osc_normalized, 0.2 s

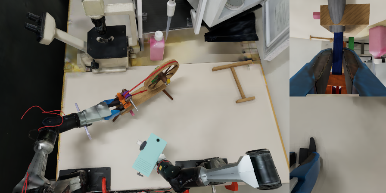R 90 -34 23, 39 34 -86, 80 -59 13, 34. L 301 62 157, 36 -80 -49, 90 43 -3, 16. Camera 46 -24 984, 32 -1 -95, -7 -100 -1

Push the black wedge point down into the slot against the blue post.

[0.001, 0.002, 0.000, -0.004, 0.000, 0.004, 1.00, 0.000, 0.000, 0.000, 0.000, 0.000, 0.000, 1.00]
